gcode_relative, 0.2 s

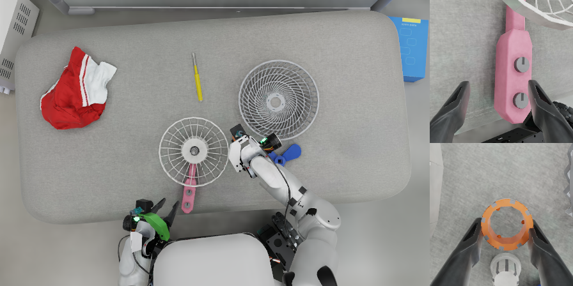R 318 -97 48, 53 22 -82, 43 -90 3, 30. L 168 109 53, 60 -50 -63, -25 -86 44, 41. Camera 259 -16 1167, 5 -1 -100, -12 -99 1

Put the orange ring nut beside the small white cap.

T1 G91 G1 X1.5 Y-1.9 Z-20.6 A0.2 B-0.2 C-1.0 S18.6
T2 G91 G1 X-20.6 Y-17.1 Z-15.9 A12.4 B-7.9 C0.0 S41.0
